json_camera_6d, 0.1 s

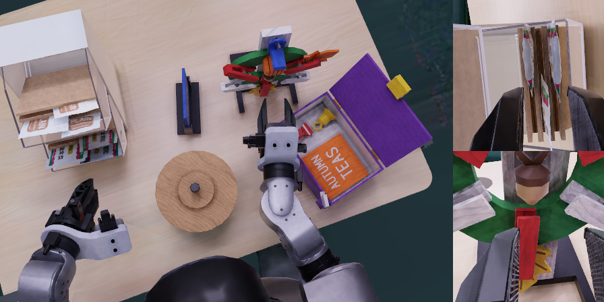R 79 -75 872, -1 -94 34, 100 -1 -1, 28. L -203 61 812, 17 -65 74, 5 75 66, 20. Camera 968, 0 -20 -98
{"right": {"position": [0.079, -0.075, 0.872], "rotation": [-0.018, -0.343, -0.939, 1.000, -0.011, -0.015], "gripper": 0.028}, "left": {"position": [-0.203, 0.061, 0.812], "rotation": [0.984, 0.075, -0.159, 0.048, 0.754, 0.655], "gripper": 0.020}}

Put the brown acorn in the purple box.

{"right": {"position": [0.072, -0.076, 0.865], "rotation": [-0.004, -0.330, -0.944, 1.000, -0.018, 0.002], "gripper": 0.027}, "left": {"position": [-0.214, 0.064, 0.817], "rotation": [0.987, 0.009, -0.158, 0.095, 0.766, 0.636], "gripper": 0.019}}
